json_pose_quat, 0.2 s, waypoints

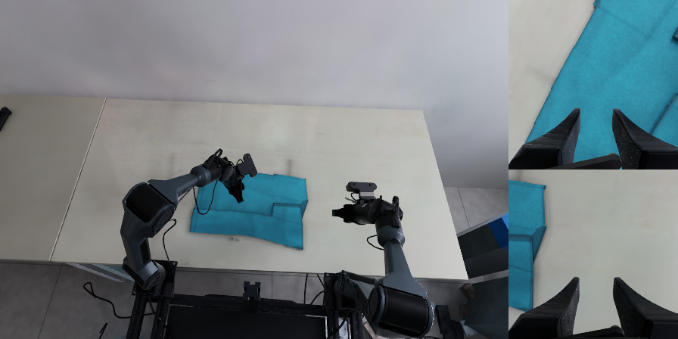R 222 -312 121, 32 9 -94, 5 -100 -8, 37. L 330 65 64, 23 -19 -95, -89 -43 -14, 38. Camera -127 -18 1044, 47 3 -88, 7 -100 1
{"right": {"position": [0.222, -0.312, 0.121], "rotation": [0.043, -0.986, -0.019, -0.163], "gripper": 0.037}, "left": {"position": [0.330, 0.065, 0.064], "rotation": [0.015, 0.831, -0.536, 0.150], "gripper": 0.038}}

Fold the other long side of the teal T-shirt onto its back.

{"right": {"position": [0.233, -0.331, 0.130], "rotation": [0.030, -0.984, -0.017, -0.176], "gripper": 0.038}, "left": {"position": [0.349, 0.044, 0.066], "rotation": [0.026, 0.797, -0.587, 0.139]}}
